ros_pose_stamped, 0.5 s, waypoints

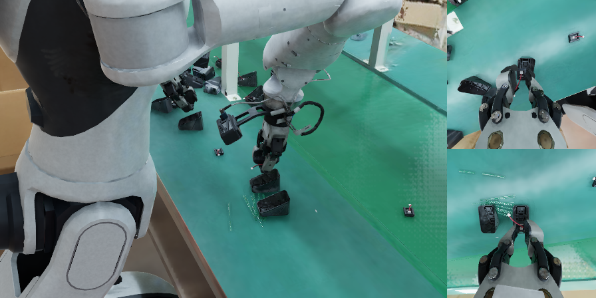R 302 -25 65, -16 4 -99, 24 97 0, 14. L 243 307 62, 45 -21 -87, -41 -91 1, 15. Camera -146 -835 696, 33 77 -54, 92 -39 0
right_pose: {position: {x: 0.3021, y: -0.0252, z: 0.0647}, orientation: {x: -0.121, y: -0.989, z: -0.010, w: 0.084}}
right_gripper: {position: 0.0145}
left_pose: {position: {x: 0.2427, y: 0.3065, z: 0.0624}, orientation: {x: 0.945, y: -0.201, z: 0.251, w: 0.057}}
left_gripper: {position: 0.0148}

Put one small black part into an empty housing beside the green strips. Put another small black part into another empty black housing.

right_pose: {position: {x: 0.3008, y: -0.0251, z: 0.0524}, orientation: {x: -0.121, y: -0.989, z: -0.010, w: 0.086}}
right_gripper: {position: 0.0000}
left_pose: {position: {x: 0.2435, y: 0.2947, z: 0.0440}, orientation: {x: 0.946, y: -0.196, z: 0.251, w: 0.055}}
left_gripper: {position: 0.0000}
